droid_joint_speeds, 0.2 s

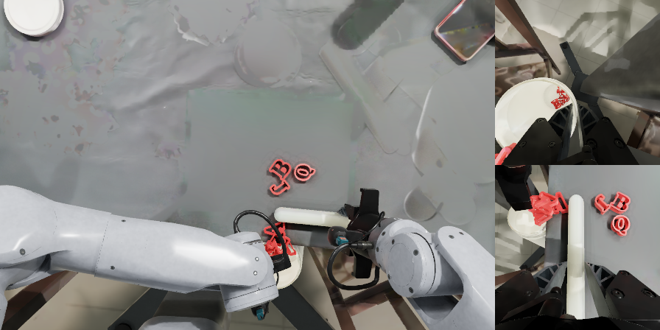R joints -10 -1 -38 -120 16 17 35, 201 -255 25, 2 32 -95, 100 -4 0, 26. L joints 41 -87 20 -93 15 25 -66, 85 -105 -42, -30 -5 -95, -34 94 6, 5. Camera 366 -124 819, -9 4 -99, 4 -100 -5

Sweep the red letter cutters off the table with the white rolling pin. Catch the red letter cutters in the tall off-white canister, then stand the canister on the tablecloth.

[-0.04, 0.14, -0.05, -0.12, -0.10, 0.00, -0.03, 1.00, 0.00, 0.00, 0.00, -0.01, 0.01, 0.01, 0.01, 1.00]
